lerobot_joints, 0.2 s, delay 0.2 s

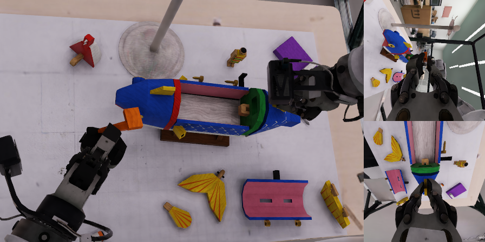R joints -23 -33 4 -96 -36 -38 48, 371 -206 166, 1 32 -95, 99 -11 -3, 7. L joints 86 -28 -22 -117 -23 -30 35, 289 128 271, 84 -53 -11, 11 -3 99, 5. Camera 147 199 852, 26 -28 -92, -8 -96 27
{"right_j1.pos": -23.3, "right_j2.pos": -33.0, "right_j3.pos": 4.1, "right_j4.pos": -96.3, "right_j5.pos": -35.9, "right_j6.pos": -37.7, "right_j7.pos": 48.2, "right_grip.pos": 6, "left_j1.pos": 85.8, "left_j2.pos": -28.5, "left_j3.pos": -22.0, "left_j4.pos": -117.3, "left_j5.pos": -22.8, "left_j6.pos": -29.8, "left_j7.pos": 34.6, "left_grip.pos": 4}

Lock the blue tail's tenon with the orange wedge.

{"right_j1.pos": -22.9, "right_j2.pos": -33.7, "right_j3.pos": 3.7, "right_j4.pos": -98.1, "right_j5.pos": -35.9, "right_j6.pos": -35.2, "right_j7.pos": 51.0, "right_grip.pos": 0, "left_j1.pos": 85.8, "left_j2.pos": -28.5, "left_j3.pos": -21.9, "left_j4.pos": -117.3, "left_j5.pos": -22.8, "left_j6.pos": -29.8, "left_j7.pos": 34.6, "left_grip.pos": 0}
